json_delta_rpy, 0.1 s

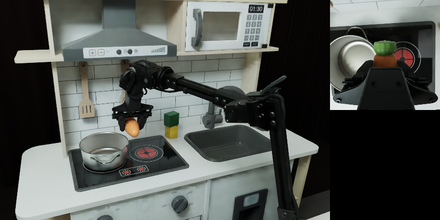R 382 155 211, 32 1 -95, -10 -99 -4, 36. Camera -228 362 497, 84 -41 -36, -43 -90 2

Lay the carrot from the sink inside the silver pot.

{"arm": {"position": {"x": 1.4, "y": 10.4, "z": 2.7}, "rotation": {"roll": 0.0, "pitch": 0.1, "yaw": 0.7}, "grip": 0.00}}
